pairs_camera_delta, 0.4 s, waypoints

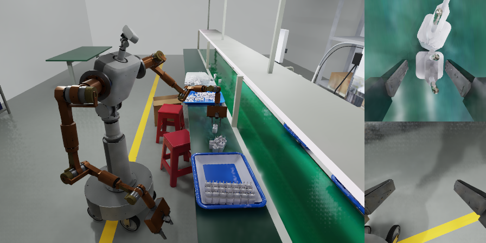R -77 578 1174, 46 85 24, -32 42 -85, 84. L 268 27 1745, -4 99 9, -100 -5 8, 50. Base. Head 48 45. Camera 857, 0 -89 -45

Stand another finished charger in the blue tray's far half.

R: position x=+0 y=+0 z=+0 rotation rx=+0.0 ry=+0.0 rz=-0.1 | L: position x=+0 y=+7 z=+3 rotation rx=-0.2 ry=+0.1 rz=-0.1 grip=-50 | base forward=+0 left=+0 turn_left=+0.0
